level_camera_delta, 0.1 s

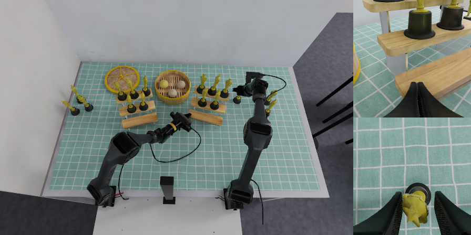R 399 923 647, 2 87 49, 100 1 -5, 36. L 89 953 501, 69 27 68, 70 0 -71, 0. Camera 1022, 2 89 46, 100 -2 0

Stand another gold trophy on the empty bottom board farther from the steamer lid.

R497500501501500500487 L493528494493499506500
